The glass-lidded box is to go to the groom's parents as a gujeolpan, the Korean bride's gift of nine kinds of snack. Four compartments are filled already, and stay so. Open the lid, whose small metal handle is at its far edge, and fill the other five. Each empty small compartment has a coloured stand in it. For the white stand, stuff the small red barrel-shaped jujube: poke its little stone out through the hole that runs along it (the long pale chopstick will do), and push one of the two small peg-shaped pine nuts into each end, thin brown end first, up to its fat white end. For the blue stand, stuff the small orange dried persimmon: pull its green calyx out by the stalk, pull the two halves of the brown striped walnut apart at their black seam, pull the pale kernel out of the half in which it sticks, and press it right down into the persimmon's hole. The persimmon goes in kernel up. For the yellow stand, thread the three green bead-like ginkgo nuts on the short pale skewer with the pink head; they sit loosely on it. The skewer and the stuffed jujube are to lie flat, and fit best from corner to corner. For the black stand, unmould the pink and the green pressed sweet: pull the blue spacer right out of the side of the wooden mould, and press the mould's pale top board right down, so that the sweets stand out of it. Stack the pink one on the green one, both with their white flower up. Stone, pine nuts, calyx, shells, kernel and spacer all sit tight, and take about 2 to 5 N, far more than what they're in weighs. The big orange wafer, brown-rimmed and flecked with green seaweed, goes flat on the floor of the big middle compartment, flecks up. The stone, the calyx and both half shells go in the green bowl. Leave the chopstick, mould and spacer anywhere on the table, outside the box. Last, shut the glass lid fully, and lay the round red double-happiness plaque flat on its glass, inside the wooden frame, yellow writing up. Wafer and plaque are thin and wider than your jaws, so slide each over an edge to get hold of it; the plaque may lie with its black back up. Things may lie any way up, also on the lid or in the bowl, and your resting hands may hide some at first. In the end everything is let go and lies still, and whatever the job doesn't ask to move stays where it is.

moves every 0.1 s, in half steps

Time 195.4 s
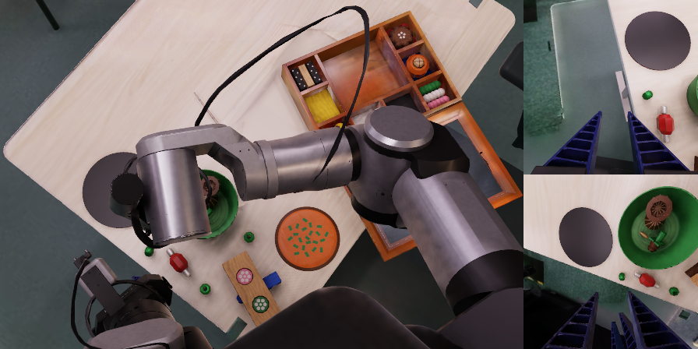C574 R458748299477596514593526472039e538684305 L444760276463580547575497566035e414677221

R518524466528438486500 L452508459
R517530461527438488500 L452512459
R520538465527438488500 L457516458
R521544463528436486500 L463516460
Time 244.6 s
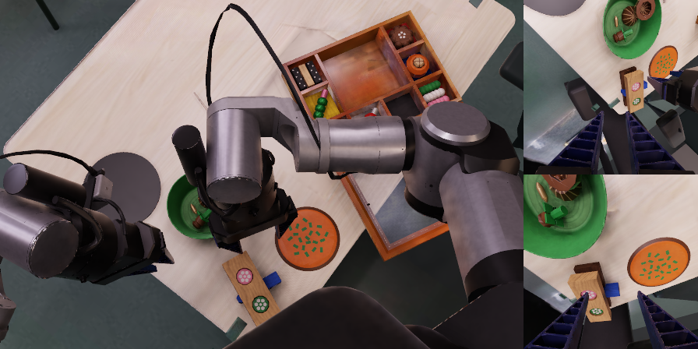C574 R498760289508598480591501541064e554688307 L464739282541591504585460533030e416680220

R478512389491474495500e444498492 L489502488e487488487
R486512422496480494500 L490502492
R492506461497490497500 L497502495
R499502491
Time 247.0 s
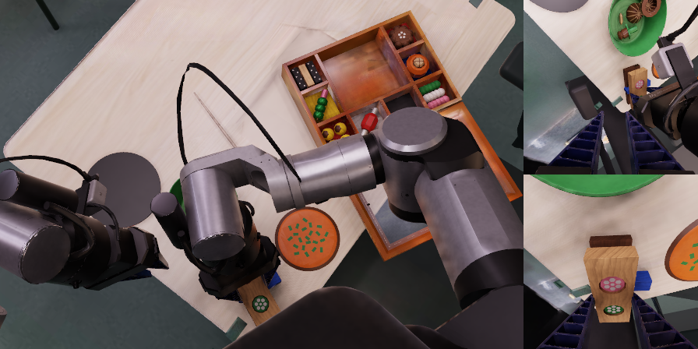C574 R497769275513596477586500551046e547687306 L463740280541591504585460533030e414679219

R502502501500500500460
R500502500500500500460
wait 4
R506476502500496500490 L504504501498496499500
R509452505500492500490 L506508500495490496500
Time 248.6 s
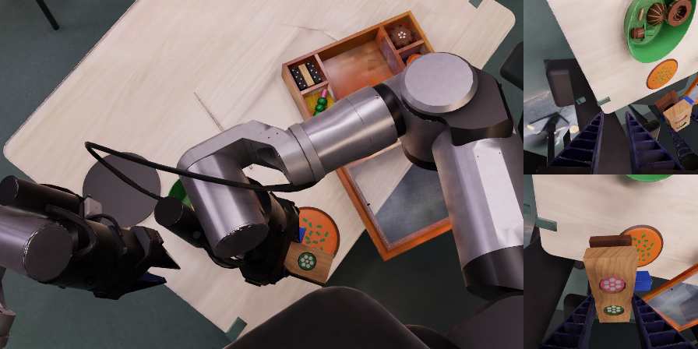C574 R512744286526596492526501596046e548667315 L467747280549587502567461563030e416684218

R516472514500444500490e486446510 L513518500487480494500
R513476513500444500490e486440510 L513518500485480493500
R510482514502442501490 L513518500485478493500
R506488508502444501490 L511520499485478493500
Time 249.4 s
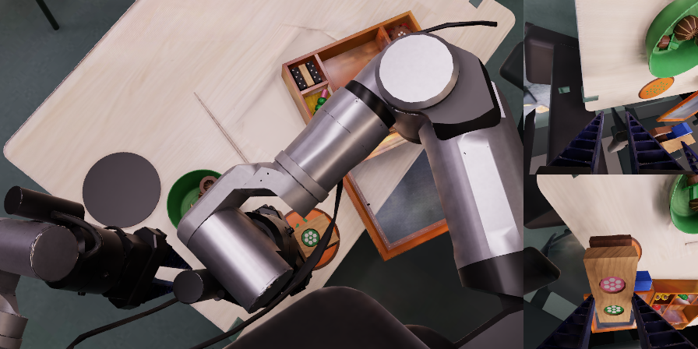C574 R512741289523596514447500585046e540655316 L471754279556583501542471586030e419689217

R482518490500442500490 L511518499485480493500
R481522487500444500490 L511518499485480495500
R476530484500444500490e461496485 L511518497485482495500
R472534482500444500490e459498482 L513518500485480495500
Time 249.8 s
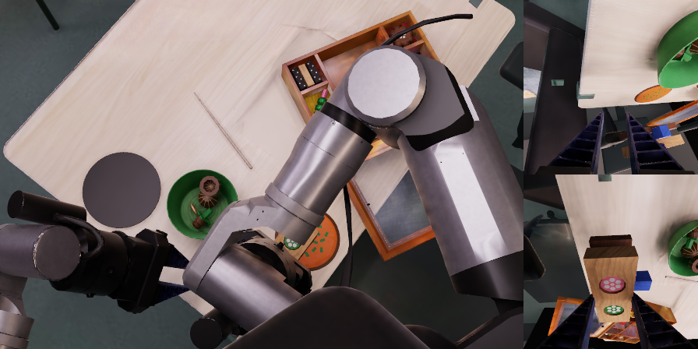C574 R507747286515597521417500556046e533656313 L473757279559581500528480594030e421691217

R468540481501442498490 L511518499485480495500
R466546476501444498490 L513518498485482495500
R459556472500446500490 L513518498485480495500
R454564468500446500490 L513518498485480493500
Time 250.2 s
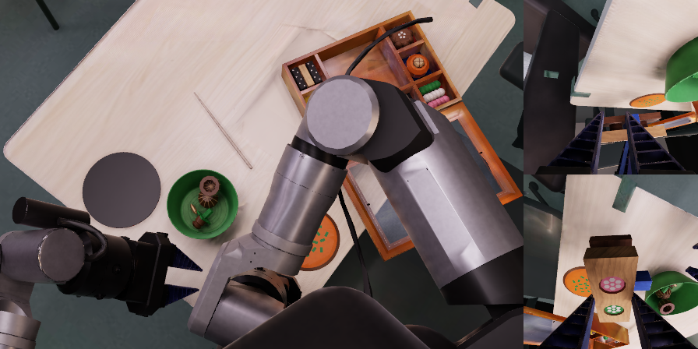C574 R499757281505597526402500518046e526660308 L476761279561579500514489598030e423693216

R465564474501458498490 L511518497485482495500
R477560482501472498490e494560479 L511516499485482495500
R489542494500488500490e511556491 L508514501487486496500
R501528496 L506512500489488496500
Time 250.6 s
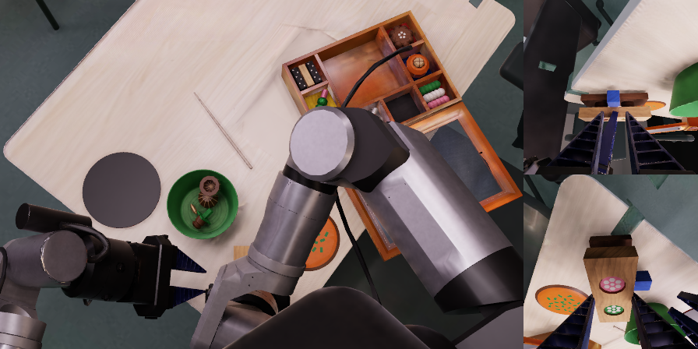C574 R494768277500597526400500501046e524669304 L477764278564577499503499600030e425695216

R500512500 L504506499494494498500e511512499
R500504500 L504502499e508510496
hold
hold
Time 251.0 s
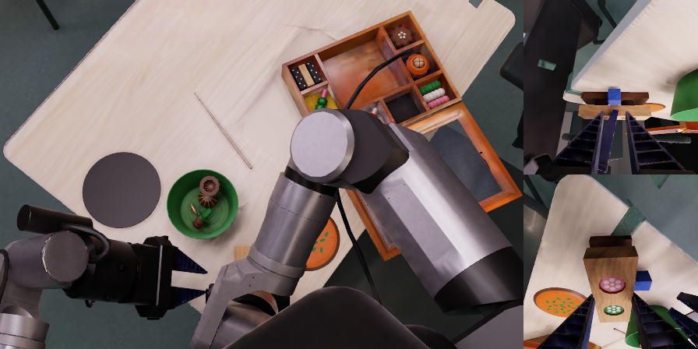C574 R495769277500597526400500501046e524670304 L478765278564576499501500600030e426697216

hold
L513512500
L521526499501498498500
L526532498
L522532497
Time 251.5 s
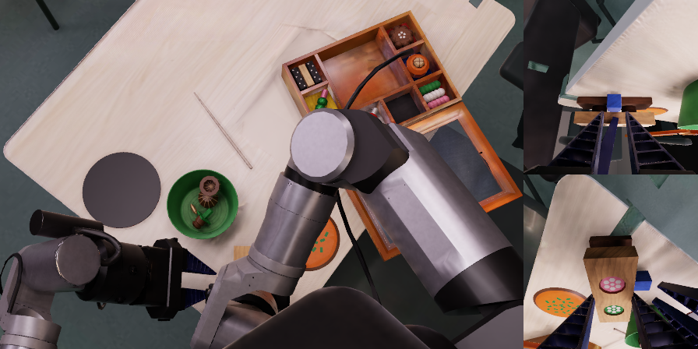C574 R494769278500597526400500501046e524670304 L482769278565576500500500600030e428699216

L521528499
L520526498
L513516500500500500470
L504506499500500500470
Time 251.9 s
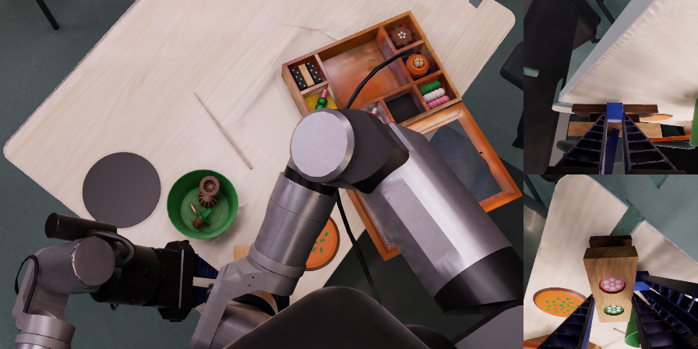C574 R494769278500597526400500501046e524670304 L485773278565576500500500600019e431700217

L498502499500500500482
L498502499500500500482
L498502499500500500482
L490502499
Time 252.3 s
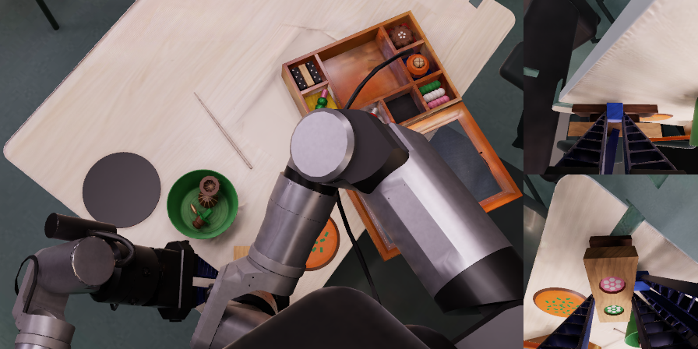C574 R494769278500597526400500501046e524670304 L485773278566576500500499600019e431700217

L481502500
L470502501
L462502500
R506502500 L449504500
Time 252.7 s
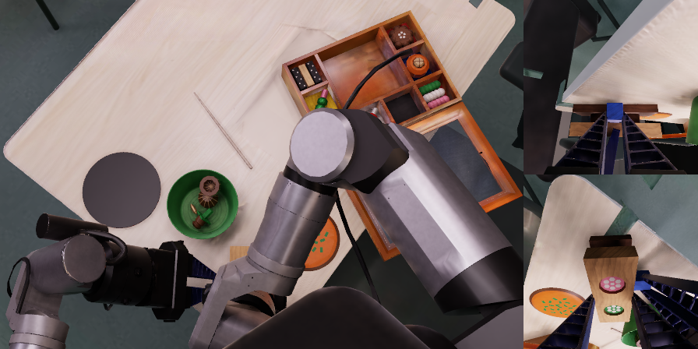C574 R493768277499597526400499500046e524670304 L482772278567574500501499600020e430700217

R510502501 L442506502
R514504502 L445506501
R510502501 L466502501
R515504501 L463504503
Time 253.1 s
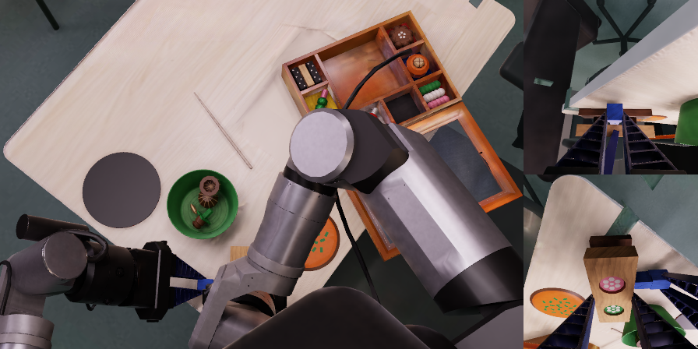C574 R493768277499597526400499500046e524670304 L477772278567575500501500600020e429699218

R510502501 L466504501
L480500502
L481498500
L480498502
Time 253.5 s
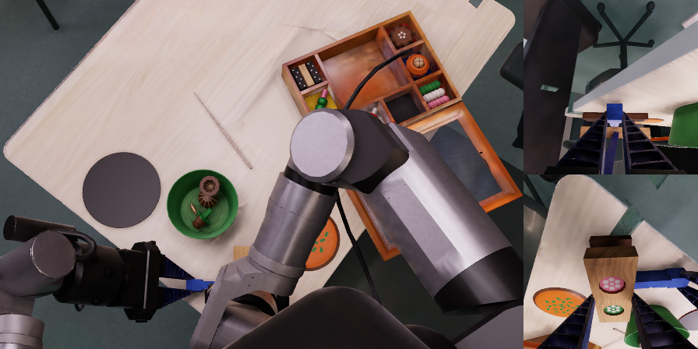C574 R494768277500597526400500501046e524670304 L471773278565576500500500600020e428698218

L482498503
L484498503
L491496503
L495496503
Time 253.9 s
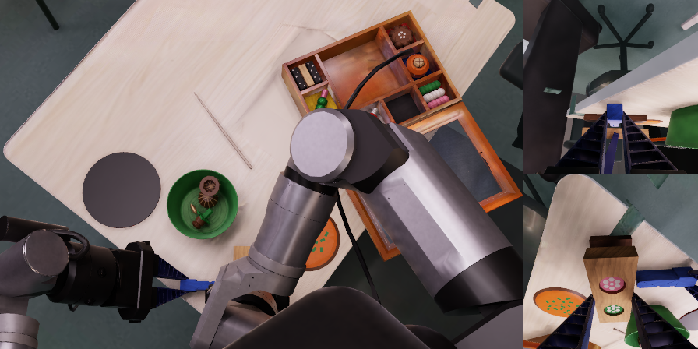C574 R494768277500597526400500501046e524670304 L469773278565576500500500600020e427697218

L497496501
L497496501
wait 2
R500512500 L483484507500492500490
R500522500 L469470511500484500490
R500524500 L431474525500464500490
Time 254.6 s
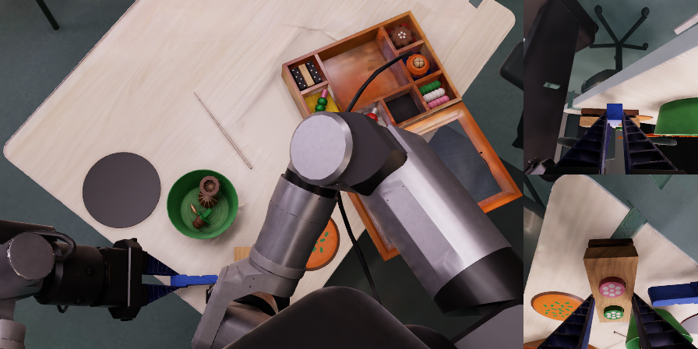C574 R494771277500597526400500501046e524672304 L464769280565576506491500600020e424696215

R500520500e518538496 L403482538500446500490
R498512499e522538497 L386486546499436502490
R500508500 L394488553499436502490
R500506500500502500517 L402490560500436500490
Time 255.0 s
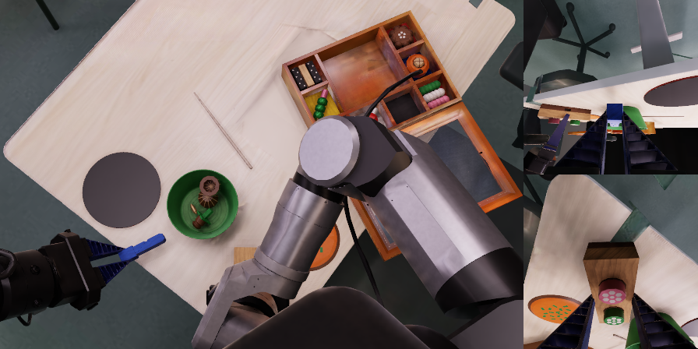C574 R494772278500596527400500500046e527676303 L442766291555576533448501585020e419694207

R500506500500502500517 L405492564501436503490
R499484497500500500516e509506503 L413496566501436503490
R496458494e506492508 L422496571502436501490e510514495
R496448492 L431500576500436500490e518516510
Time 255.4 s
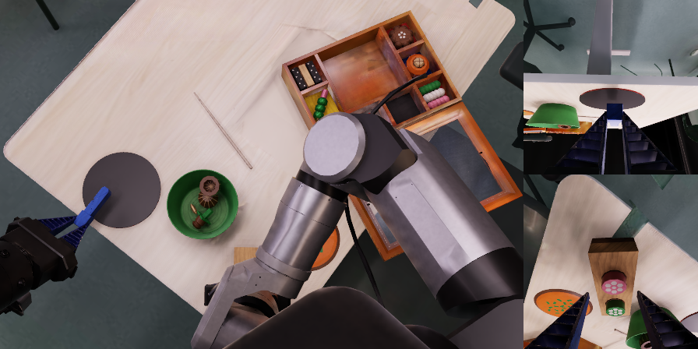C574 R495768277501596527400501501063e528676304 L423766305533577554414500551020e420695205

R496446494 L441500584500436500490
R494466498 L449502591501438503490
R494488498 L456504595501438503490
Re489482501 L474522573502454501490
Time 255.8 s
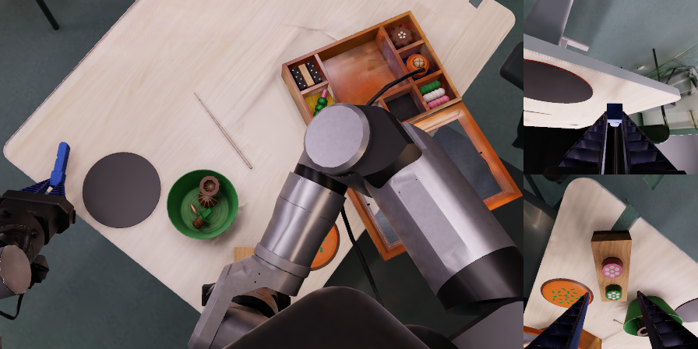C574 R495763277501596526400500501063e527673305 L412767322505577563400500508020e424697213

Re487480500 L486534554502472501490
L491542522498486499490
L499532508
L498520499499498502514
